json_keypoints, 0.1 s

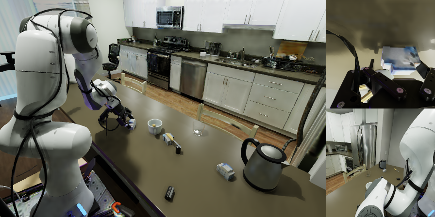R 448 239 29, 38 -48 -79, 78 62 -1, 88. Camera -17 -497 628, 62 61 -49, 71 -71 2
{"arm": {"points": [402.0, 297.1, 123.6, 405.4, 205.3, 29.4, 489.9, 272.6, 28.8]}}

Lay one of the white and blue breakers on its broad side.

{"arm": {"points": [408.7, 303.0, 113.0, 412.4, 212.2, 18.0, 496.8, 278.8, 18.3]}}
